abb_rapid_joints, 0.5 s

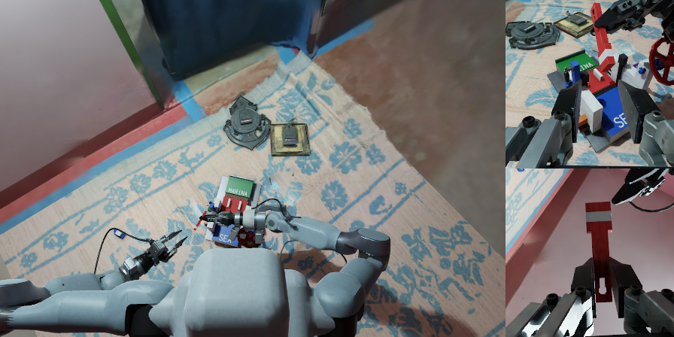R joints -30 56 -55 87 -87 6 33, 305 175 309, 5 100 -4, -47 6 88, 14. L joints 57 4 55 -112 -39 -46 -8, 240 248 307, 63 -66 -40, -72 -69 1, 32. Camera 48 -24 1555, 35 0 -94, 0 -100 0
T_ROB_R: MoveAbsJ [-30.1,56.4,-55.1,86.9,-86.9,6.2,32.6], vmax, fine, tool0;
T_ROB_R: g_MoveTo 13.6;
T_ROB_L: MoveAbsJ [57.3,4.0,55.0,-111.9,-38.8,-46.4,-7.9], vmax, fine, tool0;
T_ROB_L: g_MoveTo 31.8;

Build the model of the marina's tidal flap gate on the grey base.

T_ROB_R: MoveAbsJ [-37.0,56.0,-53.3,94.3,-82.8,-2.1,19.0], vmax, fine, tool0;
T_ROB_R: g_MoveTo 0.0;
T_ROB_L: MoveAbsJ [57.3,3.0,56.9,-112.8,-27.6,-45.4,-21.6], vmax, fine, tool0;
T_ROB_L: g_MoveTo 32.5;
